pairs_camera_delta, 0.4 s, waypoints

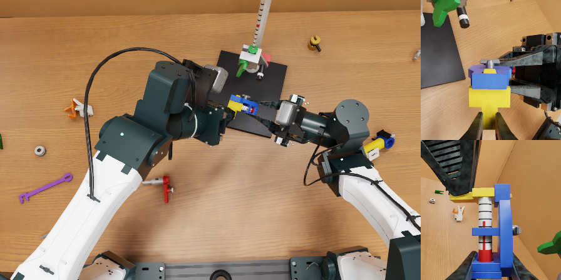R 86 -64 724, -94 -33 14, 31 -94 -12, 25. L 34 -48 683, 69 -15 71, 71 32 -63, 11. Camera 928, 0 -32 -95

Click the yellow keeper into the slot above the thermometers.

R: position x=-2 y=+4 z=+0 rotation rx=+0.0 ry=+0.2 rz=-0.9 grip=-25 | L: position x=-1 y=-5 z=-1 rotation rx=+0.9 ry=+0.2 rz=-1.0 grip=-11
